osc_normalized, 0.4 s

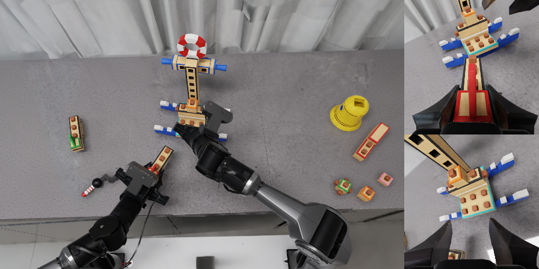R 343 16 152, 64 16 -75, -32 -84 -45, 50. L 252 138 105, 80 -33 -51, -49 -84 -23, 31. Camera -6 -8 888, 42 1 -91, -2 -100 -2

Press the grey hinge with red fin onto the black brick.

[-0.144, -0.006, -0.039, 0.252, 0.151, -0.042, 0.01, 0.048, -0.226, 0.096, 0.191, -0.234, -0.074, 1.00]
